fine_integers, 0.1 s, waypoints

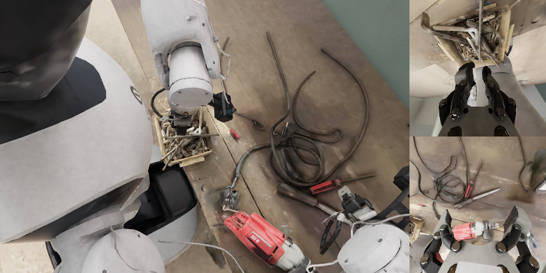R 460 -348 220, 55 14 -82, 26 -97 1, 120. L 195 26 121, -16 5 -99, -36 -93 1, 16. Camera 145 -233 775, 14 30 -94, 91 -42 0
46023,-34784,22011,-29066,-3922,-9143,12020,19478,2577,12074,-30600,5763,2529,1599

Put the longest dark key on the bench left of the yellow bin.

46023,-34784,22011,-29066,-3922,-9143,12020,18943,2675,10847,-30497,5778,2442,1619
